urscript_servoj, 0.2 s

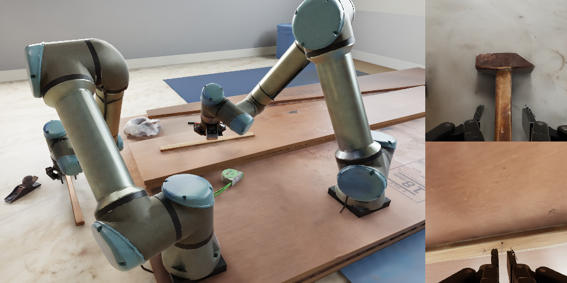R joints 122 -65 119 -169 -118 45, 502 27 170, 56 -19 -81, 32 95 -1, 12. L joints 105 -42 102 -175 -94 -171, 653 601 20, 41 5 -91, 10 -99 0, 48. Camera -509 472 737, 80 -37 -47, -41 -91 0
servoj([2.1320, -1.1319, 2.0696, -2.9437, -2.0602, 0.7911]) # right
rq_move(219) # right
servoj([1.8356, -0.7375, 1.7838, -3.0492, -1.6333, -2.9811]) # left
rq_move(117) # left

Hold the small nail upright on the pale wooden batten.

servoj([2.1286, -1.1198, 2.0745, -2.9656, -2.0563, 0.7816]) # right
rq_move(218) # right
rq_move(114) # left
